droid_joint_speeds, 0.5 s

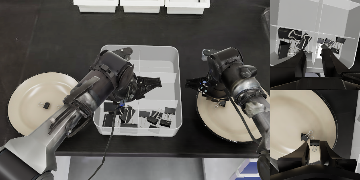R joints 17 126 -107 -10 67 31, 470 -203 89, 23 -13 -96, 21 98 -8, 17. L joints -34 122 -113 2 66 -43, 431 32 143, 30 -16 -94, 14 -97 21, 23. Camera 3 18 853, 53 1 -84, 2 -100 1

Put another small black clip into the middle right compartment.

[-0.01, 0.00, 0.01, 0.02, 0.00, 0.01, 0.85, 0.55, -0.17, 0.28, 0.10, 0.11, 0.00, 0.74]
